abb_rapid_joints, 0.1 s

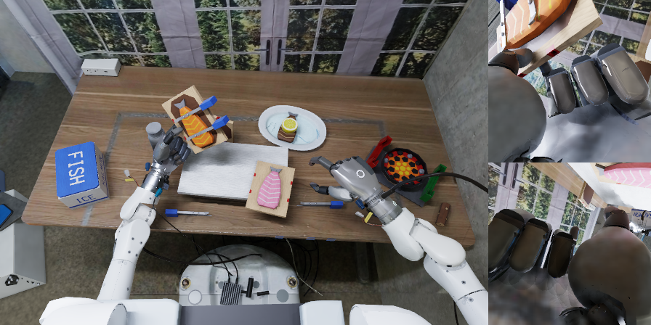R joints -104 -57 23 -118 -41 29 -24, 403 -210 223, 48 54 -69, -79 -6 -61, 45, tips -60 -132 238, -59 -189 237, -25 -143 134, -4 -144 128, 9 -151 122. L joints 65 15 3 -90 -57 -4 -30, 543 160 253, 14 -71 69, 81 -32 -49, 8, tips -76 150 218, -74 165 218, -40 140 131, -21 144 128, -4 149 121. Camera -2 -2 986, 50 -2 -86, -1 -100 1
T_ROB_R: MoveAbsJ [-104.0,-57.0,22.8,-117.6,-41.3,29.1,-24.0], vmax, fine, tool0;
T_ROB_R: g_MoveTo 45.3;
T_ROB_R: Set_thumb [-60.3,-131.7,237.6];
T_ROB_R: Set_index [-59.0,-188.5,237.1];
T_ROB_R: Set_middle [-25.5,-143.4,134.4];
T_ROB_R: Set_ring [-3.6,-143.9,127.7];
T_ROB_R: Set_little [9.5,-151.0,121.8];
T_ROB_L: MoveAbsJ [64.6,14.6,3.2,-90.1,-56.5,-3.8,-29.9], vmax, fine, tool0;
T_ROB_L: g_MoveTo 8.2;
T_ROB_L: Set_thumb [-75.5,149.8,217.7];
T_ROB_L: Set_index [-74.3,164.6,218.5];
T_ROB_L: Set_middle [-40.2,140.1,131.2];
T_ROB_L: Set_ring [-20.7,144.4,128.0];
T_ROB_L: Set_little [-4.4,148.8,121.1];

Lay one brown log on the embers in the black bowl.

T_ROB_R: MoveAbsJ [-106.9,-55.3,24.6,-117.8,-38.7,26.7,-20.6], vmax, fine, tool0;
T_ROB_R: g_MoveTo 48.4;
T_ROB_R: Set_thumb [-59.9,-132.5,237.6];
T_ROB_L: MoveAbsJ [64.4,14.5,3.3,-90.1,-56.5,-3.8,-29.9], vmax, fine, tool0;
T_ROB_L: g_MoveTo 0.0;
T_ROB_L: Set_index [-74.2,164.4,218.4];
T_ROB_L: Set_ring [-20.7,144.4,128.1];
T_ROB_L: Set_little [-4.4,148.8,121.0];
